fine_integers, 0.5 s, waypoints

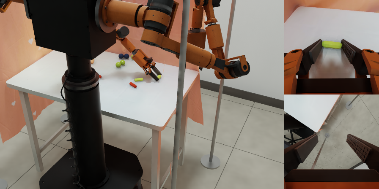R 282 -413 270, -1 0 -100, 65 -76 -1, 72. L 551 -120 16, 13 -71 -70, -98 -18 1, 50. Camera -1054 -867 1056, 74 39 -55, 47 -88 0
28184,-41339,27002,-29406,-10818,146,7225,55069,-12020,1603,19275,-15981,8110,4985

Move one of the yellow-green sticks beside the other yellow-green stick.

28180,-41340,26997,-29401,-10813,160,7225,54910,-12108,2335,19276,-15879,8179,4400
